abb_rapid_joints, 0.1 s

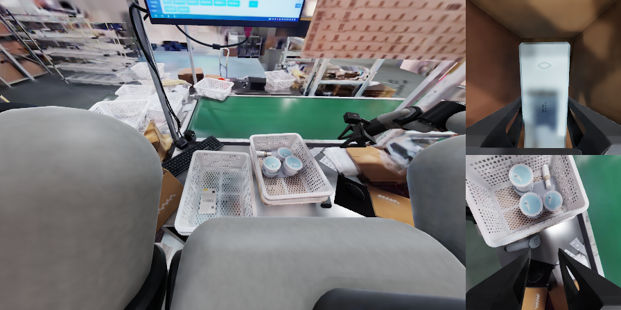R joints -32 90 -29 -96 27 0 -65, 494 -419 313, 26 39 -88, 94 -30 14, 47. L joints -47 90 -82 -98 54 13 -18, 328 428 131, 29 -17 -94, -49 -87 1, 60. Torso joints 709. Base. Camera 64 62 678, 69 -1 -73, 0 -100 2
T_ROB_R: MoveAbsJ [-32.1,89.6,-29.1,-95.9,26.8,-0.3,-65.1], vmax, fine, tool0;
T_ROB_R: g_MoveTo 46.8;
T_ROB_L: MoveAbsJ [-46.8,90.0,-82.2,-98.2,54.5,13.1,-18.5], vmax, fine, tool0;
T_ROB_L: g_MoveTo 60.2;
Set_torso [708.8];
Set_base [0.0,0.0,0.0];

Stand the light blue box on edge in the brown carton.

T_ROB_R: g_MoveTo 47.6;
T_ROB_L: MoveAbsJ [-47.0,90.0,-82.2,-98.2,54.5,13.0,-18.4], vmax, fine, tool0;
T_ROB_L: g_MoveTo 24.9;
